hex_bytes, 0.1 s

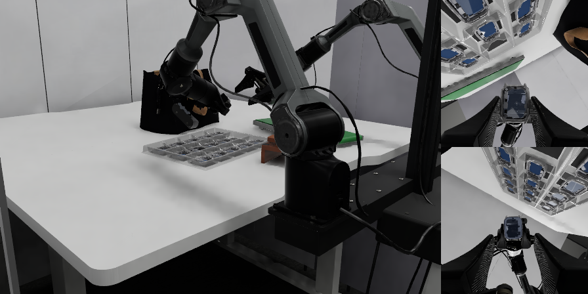R 71 163 1146, -78 38 -50, 63 49 -61, 50. L 2 174 1088, 47 38 79, -61 -51 61, 37. Camera 302, 0 27 96, 100 0 0

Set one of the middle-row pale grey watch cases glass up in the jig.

7E97F686D800800800803800800800800800800B01
